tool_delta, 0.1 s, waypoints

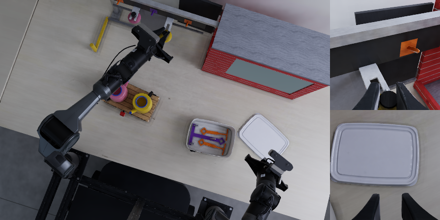R 356 1076 -55, 32 86 39, 77 1 -64, 21. L -3 974 383, 62 33 71, 76 -1 -65, 17. Camera 1232, 0 99 12, 100 0 0

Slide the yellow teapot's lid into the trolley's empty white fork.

R501500500499499499501 L504493514498500500485
